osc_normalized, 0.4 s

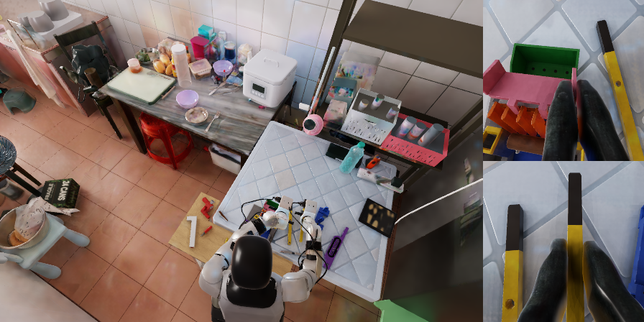R 382 -251 48, 69 -10 -72, -18 -98 -3, 12. L 356 -125 108, 61 -12 -78, -30 -95 -8, 3. Camera -139 36 1199, 57 3 -82, 8 -100 2

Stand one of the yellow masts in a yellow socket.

[0.000, 0.000, 0.000, 0.000, 0.000, 0.000, 1.00, -0.022, 0.014, -0.046, -0.003, 0.014, 0.004, 1.00]
